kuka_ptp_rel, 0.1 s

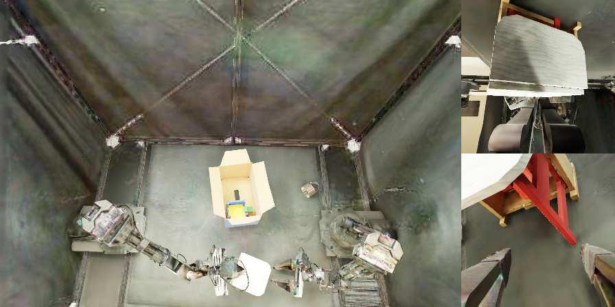R joints 61 20 60 71 -67 23, -168 -165 49, 9 93 -35, 83 -26 -49, 52. L joints -30 15 25 -85 -29 63, -161 -33 123, 7 -84 -54, 100 9 -1, 0. Camera -234 23 1239, 44 -1 -90, 2 -100 1

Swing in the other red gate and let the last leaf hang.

R: PTP_REL {A1 -0.88, A2 0.10, A3 -0.03, A4 -0.74, A5 0.08, A6 0.13}
R: GRIP(51.6)
L: PTP_REL {A1 -0.05, A2 0.09, A3 -0.04, A4 0.03, A5 -0.05, A6 -0.04}
